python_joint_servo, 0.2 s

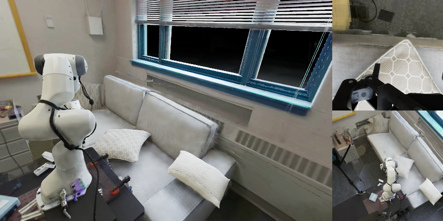R joints 66 43 2 -125 -11 167 77, 176 491 261, -1 -3 -100, -2 100 -3, 86. Camera -98 -675 1058, 65 62 -44, 71 -70 5
arm.servo_j([1.151, 0.744, 0.043, -2.184, -0.197, 2.909, 1.336])
arm.gripper.move(0.086)

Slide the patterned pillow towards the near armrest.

arm.servo_j([1.181, 0.867, 0.020, -2.109, -0.195, 2.967, 1.390])
arm.gripper.move(0.087)
